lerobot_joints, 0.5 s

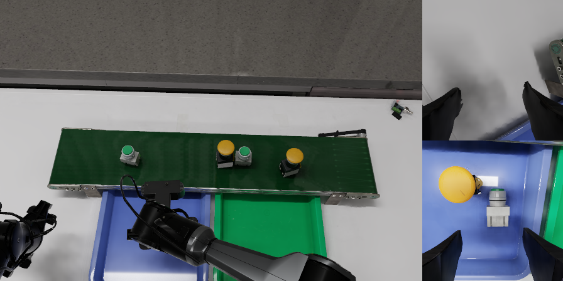R joints 64 116 -87 -11 64 65, 222 63 85, 18 -3 -98, 6 -100 4, 66. L joints 11 70 -29 6 37 -61, 214 334 93, 29 13 -95, 89 -41 21, 67. Camera 17 -7 871, 48 -1 -88, 1 -100 2
{"right_j1.pos": 63.7, "right_j2.pos": 116.1, "right_j3.pos": -87.0, "right_j4.pos": -10.5, "right_j5.pos": 63.7, "right_j6.pos": 65.2, "right_grip.pos": 66, "left_j1.pos": 10.6, "left_j2.pos": 70.3, "left_j3.pos": -28.8, "left_j4.pos": 5.8, "left_j5.pos": 36.6, "left_j6.pos": -60.9, "left_grip.pos": 67}

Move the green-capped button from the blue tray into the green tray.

{"right_j1.pos": 60.7, "right_j2.pos": 116.3, "right_j3.pos": -86.0, "right_j4.pos": -8.9, "right_j5.pos": 62.5, "right_j6.pos": 63.2, "right_grip.pos": 66, "left_j1.pos": 10.6, "left_j2.pos": 70.3, "left_j3.pos": -28.8, "left_j4.pos": 5.8, "left_j5.pos": 36.6, "left_j6.pos": -60.9, "left_grip.pos": 66}
